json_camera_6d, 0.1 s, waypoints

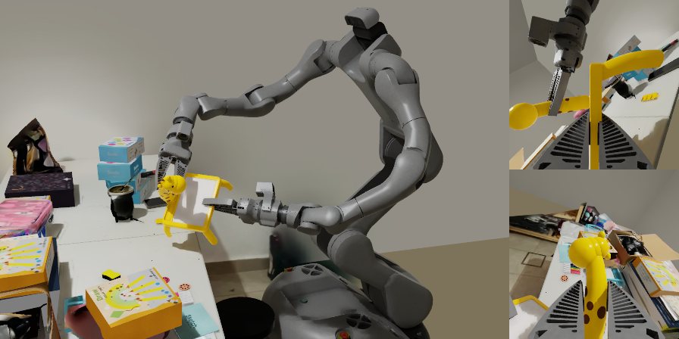R -267 54 1709, -11 77 -62, -92 -32 -23, 42. L -148 108 1781, -95 -11 30, 22 44 87, 14. Base. Camera 881, 0 -94 -34
{"right": {"position": [-0.267, 0.054, 1.709], "rotation": [0.383, -0.544, -0.746, -0.917, -0.323, -0.235], "gripper": 0.042}, "left": {"position": [-0.148, 0.108, 1.781], "rotation": [0.229, -0.892, 0.390, 0.222, 0.438, 0.871], "gripper": 0.014}, "base": [0.000, 0.000, 0.000]}

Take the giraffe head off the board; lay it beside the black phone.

{"right": {"position": [-0.272, 0.043, 1.688], "rotation": [0.380, -0.556, -0.739, -0.917, -0.333, -0.221], "gripper": 0.024}, "left": {"position": [-0.146, 0.109, 1.786], "rotation": [0.228, -0.891, 0.392, 0.237, 0.441, 0.865], "gripper": 0.000}, "base": [0.000, 0.000, 0.000]}
